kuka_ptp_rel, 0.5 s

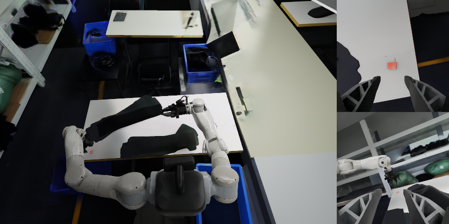R joints -38 -78 60 -49 34 21 83, 496 61 275, -15 99 4, 93 15 -33, 37. L joints 33 -15 -26 -56 15 -33 -74, 365 616 74, 1 6 -100, -97 22 1, 40. Camera -155 39 1271, 55 -1 -83, -6 -100 -2

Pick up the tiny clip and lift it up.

R: PTP_REL {A1 5.41, A2 6.58, A3 -13.37, A4 1.67, A5 11.48, A6 5.77, A7 -13.76}
R: GRIP(37.9)
L: GRIP(40.5)
